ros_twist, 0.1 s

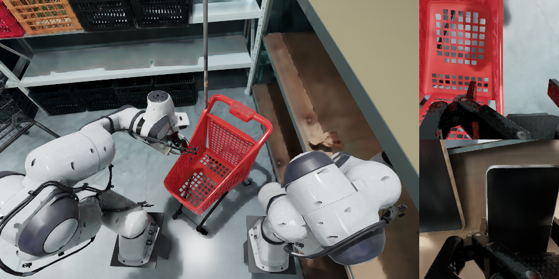R 143 -623 658, -1 -7 -100, 100 1 -2, 75. L 322 147 736, 0 0 -100, 48 88 0, 87. Camera -185 -49 1621, 53 3 -85, 4 -100 -1

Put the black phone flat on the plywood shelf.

right_twist: {linear: {x: -0.008, y: -0.006, z: -0.025}, angular: {x: 0.00, y: 0.01, z: -0.04}}
right_gripper: {position: 0.035}
left_twist: {linear: {x: 0.000, y: 0.000, z: 0.000}, angular: {x: 0.00, y: 0.00, z: 0.00}}
left_gripper: {position: 0.088}
